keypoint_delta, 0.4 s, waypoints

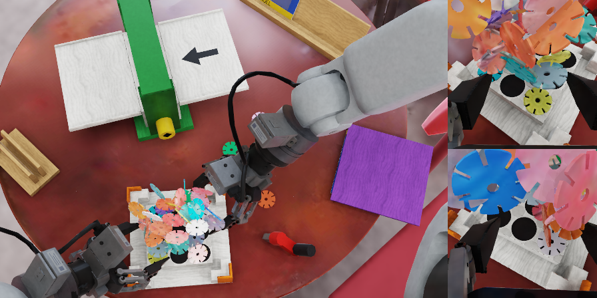R -38 898 278, -63 68 -37, -50 0 86, 74. L -119 897 227, 62 61 50, 62 1 -78, 74. Camera 971, 0 91 41, 100 0 0

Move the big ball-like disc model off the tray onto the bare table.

R513487508496499505501499497 L514487508499499503505500496
